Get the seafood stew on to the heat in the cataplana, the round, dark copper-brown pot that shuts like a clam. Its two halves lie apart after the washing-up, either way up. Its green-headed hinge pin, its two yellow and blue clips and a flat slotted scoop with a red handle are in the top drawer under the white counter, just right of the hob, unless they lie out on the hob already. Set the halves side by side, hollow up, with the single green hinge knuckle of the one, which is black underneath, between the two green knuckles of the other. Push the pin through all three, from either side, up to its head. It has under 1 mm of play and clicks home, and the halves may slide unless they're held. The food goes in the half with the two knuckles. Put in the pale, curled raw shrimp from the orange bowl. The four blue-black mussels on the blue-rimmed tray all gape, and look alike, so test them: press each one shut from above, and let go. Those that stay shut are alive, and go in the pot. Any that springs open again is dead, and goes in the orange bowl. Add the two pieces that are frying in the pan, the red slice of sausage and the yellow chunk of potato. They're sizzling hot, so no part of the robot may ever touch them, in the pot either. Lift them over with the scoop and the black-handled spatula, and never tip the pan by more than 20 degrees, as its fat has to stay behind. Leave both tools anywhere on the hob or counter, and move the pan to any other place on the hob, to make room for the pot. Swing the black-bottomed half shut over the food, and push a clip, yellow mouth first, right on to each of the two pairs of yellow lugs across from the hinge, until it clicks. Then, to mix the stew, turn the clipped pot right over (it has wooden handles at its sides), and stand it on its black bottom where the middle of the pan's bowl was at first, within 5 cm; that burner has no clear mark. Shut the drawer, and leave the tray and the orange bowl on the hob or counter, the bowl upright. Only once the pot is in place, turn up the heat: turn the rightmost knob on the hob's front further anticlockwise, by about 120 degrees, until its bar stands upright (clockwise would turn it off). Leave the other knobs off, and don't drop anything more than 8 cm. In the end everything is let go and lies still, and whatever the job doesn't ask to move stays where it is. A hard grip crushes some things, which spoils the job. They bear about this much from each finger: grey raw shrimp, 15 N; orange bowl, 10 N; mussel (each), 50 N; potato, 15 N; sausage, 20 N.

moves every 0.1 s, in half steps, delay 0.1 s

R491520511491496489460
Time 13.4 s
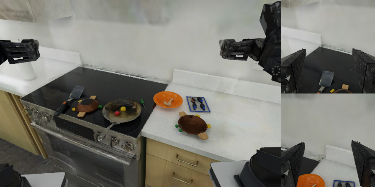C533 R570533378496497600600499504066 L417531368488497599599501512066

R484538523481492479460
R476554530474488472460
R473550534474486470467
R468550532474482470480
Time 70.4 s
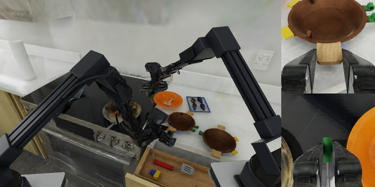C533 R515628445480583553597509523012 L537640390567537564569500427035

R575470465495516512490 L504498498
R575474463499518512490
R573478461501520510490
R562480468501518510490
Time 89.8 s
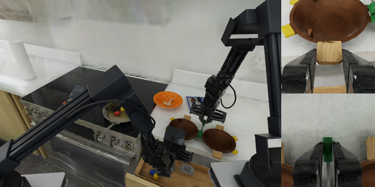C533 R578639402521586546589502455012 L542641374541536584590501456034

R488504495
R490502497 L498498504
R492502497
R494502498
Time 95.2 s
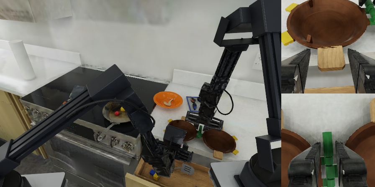C533 R570639390521585548590502457020 L542640374541536584590501456053

R513444521500500502500 L471478462496498500500
R512420529 L458472449
R508440525504504504500 L475482456
R509452543507500513500 L472484474492498497500
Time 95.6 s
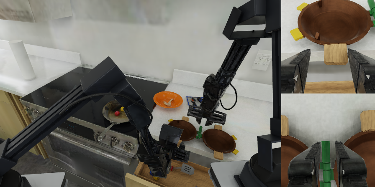C533 R572630393520586547591502458020 L536635369540537584591499458053

R511456565509492519500 L461484491484492495500
R516450579509488521500 L452480499478488492500
R514460561509492515500 L462490503484490495500
R511462563507488509500 L457492507486488495500
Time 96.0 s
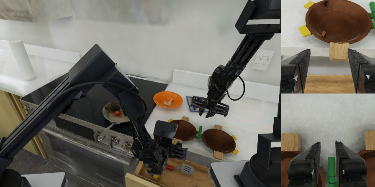C533 R575625402509586550592512462020 L531631369537543582592490463053

R511458575506482506500 L453490507484486495500
R518454586504480506500 L445484510480482493500
R519462568504486504500 L453492509484486495500
R514468559502486500500 L455490509486486493500
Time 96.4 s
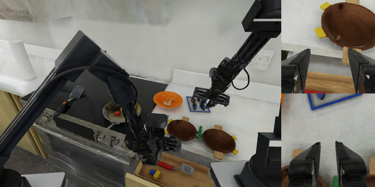C533 R577620412501586552595516472020 L525627371533547582594483472053

R511478547498488496500 L468498502490492497500
R514472557497482492500 L464494503488490495500
R523466570497478488500 L455492507484486493500
R520470560499482492500 L460494505486488495500
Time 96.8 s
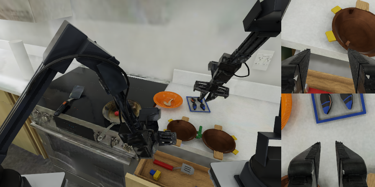C533 R578615422498587549598512482020 L519624373530551580595475481053

R523466564499484488500 L455492509486484493500
R521464572497482482500 L447492508485482491500
R522460578498482478500 L445490508483480489500
R516470553499488486500 L433488515481474485500
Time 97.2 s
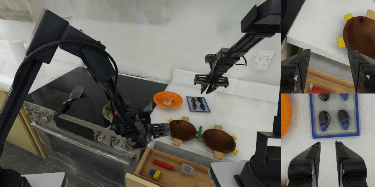C533 R582612432502589546600502492020 L512620376526556579594466494053

R506478531500494494500 L425488515477472482500
R501484516 L418488518477468480500
R499486514 L419492516477468480500
R499486514 L419494516477466480500
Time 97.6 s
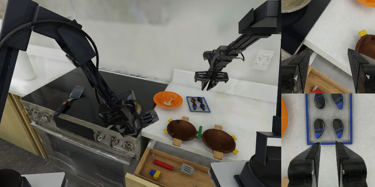C533 R583611433503589545600500493020 L501616380520561577588454514053

R499486514 L421498514477468482500
R499490510 L423502514479466480500
R500492506 L423504514479466480500
R498496504 L423506512479466480500
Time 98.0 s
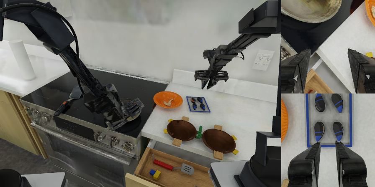C533 R583610434503589546600500493020 L488613384514567573575445536053

R500496502 L421510512479466480500
L423512512481464481500
L423514512481464481500
L427514511483464481500
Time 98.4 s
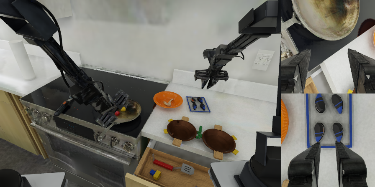C533 R583610434503589546600500493020 L476611389508572569556439556053

L427514511483464481500
L427514511483464479500
L427514511485464479500
L427514511485464479500
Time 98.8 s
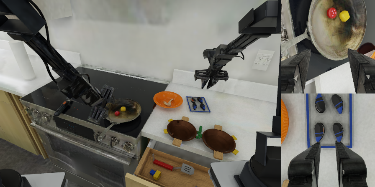C533 R583609435503589546600500493020 L462611393503576565529437572053

L429516511485466479500
L431514513488464477500
L433512515488464477500
L434508519490464475500
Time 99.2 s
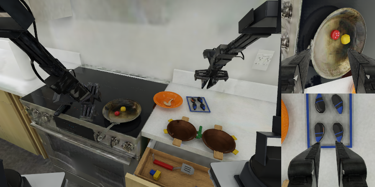C533 R583609435503589546600500493020 L451611395501579561506439579053

L434506521492464475500
L432508523492464475500
L434510521492464475500
L434514521492462473500
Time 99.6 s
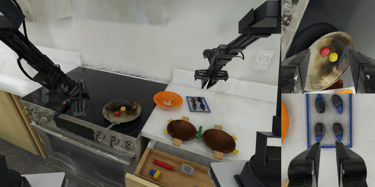C533 R583609435503589546600500493020 L437610400500581559475443578053

L436516521492462473500
L434524519492464473500
L433532517490464471500
L433538517490464471500
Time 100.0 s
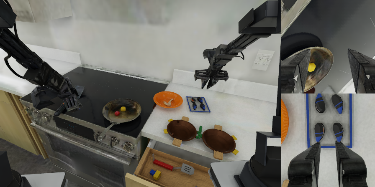C533 R583609435503589546600500493020 L427609405500581558452449571053

L433540517490464471500
L434540519490466471500
L432544519490466471500
L435548517490468471500
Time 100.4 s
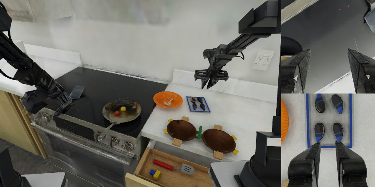C533 R583609435503589546600500493020 L414612409501582557428461558053

L435552517490470471500
L433556517490470469500
L433558517492468467500
L435556515494470469500
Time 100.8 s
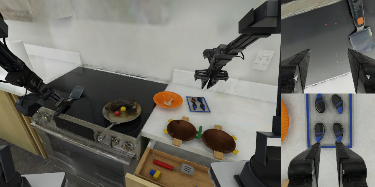C533 R583609435503589546600500493020 L400618414505583556412478541053

L445550514496472472500
L457546511496478476500
L476538504495486484500
L484534503495490486500
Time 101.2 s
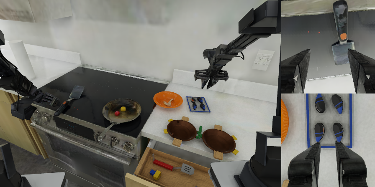C533 R583609435503589546600500493020 L392621416507582557406487530053

L484534503495490488500
L482534503497490488500
L482532501497492488500
L486532497497492488500
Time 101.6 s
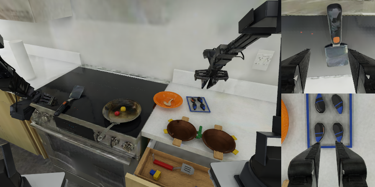C533 R583609435503589546600500493020 L389623418509581558404492526053

L488530499497492490500
L490530499495492490500
L490530497495492490500
L494528496497496492500
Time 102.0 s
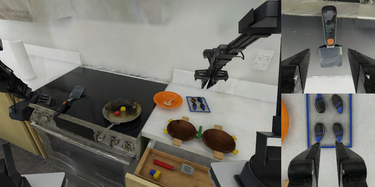C533 R583609435503589546600500493020 L386624419510581558402496521053

L496526494496496494500
L500526494496498494500
L502524494496498494500
L504522494496498496500
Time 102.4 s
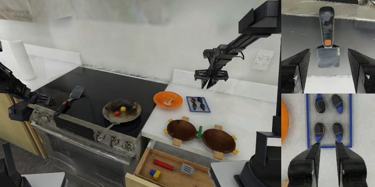C533 R583609435503589546600500493020 L386625419510581558402497521053

L503524492496500496500
L502518494
L500508498
L500504498
